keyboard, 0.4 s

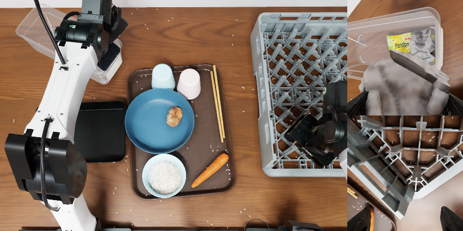R 301 722 184, -1 98 18, 73 13 -68, 61. L -210 693 431, -24 86 45, 76 46 -47, 58. Camera 889, -1 94 33, 100 1 0

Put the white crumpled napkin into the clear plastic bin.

R> x1 L> a37 r2 w27 k1 e5 j3 x41
